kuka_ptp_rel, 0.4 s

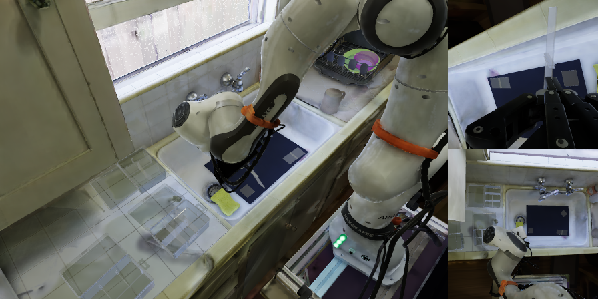R joints -11 10 41 -139 -33 114 70, 355 102 146, -18 -55 -82, 25 78 -58, 1. Camera -49 565 868, 51 -46 -73, -67 -74 0

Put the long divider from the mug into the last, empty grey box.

PTP_REL {A1 2.09, A2 0.55, A3 2.04, A4 1.36, A5 3.34, A6 1.41, A7 2.26}
GRIP(0.0)
